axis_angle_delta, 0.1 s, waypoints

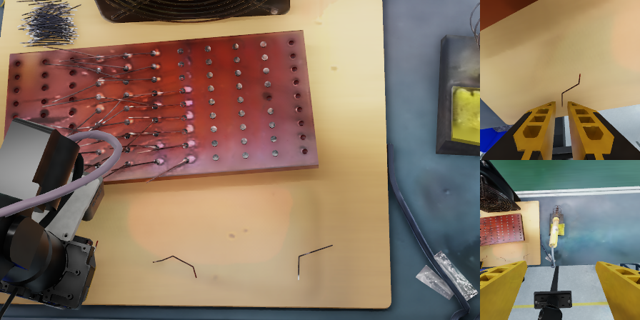R 273 -282 312, 49 -3 -87, -4 -100 2, 94. L 221 166 21, -1 0 -100, -23 -97 0, 15. Camera 94 -89 864, 29 9 -95, 3 -100 -8

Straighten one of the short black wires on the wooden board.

right position: 0.0 0.0 0.0; gripper: 9.0
left position: -0.4 0.0 -0.2; rotation: -0.50 -0.15 0.85 0.9; gripper: 1.3
